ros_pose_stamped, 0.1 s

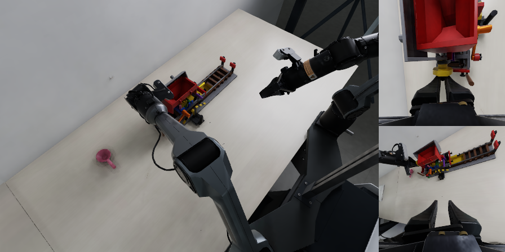R 222 -99 234, 53 33 -78, -11 -89 -45, 25. L 508 142 107, 25 -28 -93, -96 4 -27, 9. Camera 103 413 797, 34 -40 -85, -76 -65 0
right_pose: {position: {x: 0.2224, y: -0.0986, z: 0.2344}, orientation: {x: -0.937, y: 0.114, z: -0.257, w: 0.209}}
right_gripper: {position: 0.0254}
left_pose: {position: {x: 0.5075, y: 0.1424, z: 0.1070}, orientation: {x: 0.664, y: -0.723, z: 0.192, w: 0.004}}
left_gripper: {position: 0.0094}

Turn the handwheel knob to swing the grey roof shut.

right_pose: {position: {x: 0.2224, y: -0.0986, z: 0.2345}, orientation: {x: -0.937, y: 0.114, z: -0.257, w: 0.209}}
right_gripper: {position: 0.0258}
left_pose: {position: {x: 0.5148, y: 0.1450, z: 0.1170}, orientation: {x: 0.668, y: -0.717, z: 0.200, w: -0.006}}
left_gripper: {position: 0.0000}
